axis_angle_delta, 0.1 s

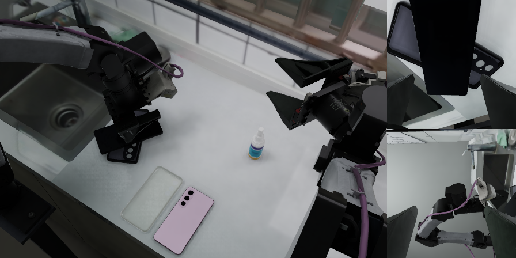R 423 -114 264, 48 88 0, -1 0 -100, 87. L 283 187 56, 16 -9 -98, -55 -83 -1, 86. Camera -59 -235 769, 48 31 -82, 55 -84 0

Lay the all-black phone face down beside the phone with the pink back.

right rotation: 0.17 -0.98 -0.07 0.1; gripper: 8.7
left position: 0.0 0.1 -0.8; rotation: 0.65 0.71 -0.28 1.2; gripper: 8.7
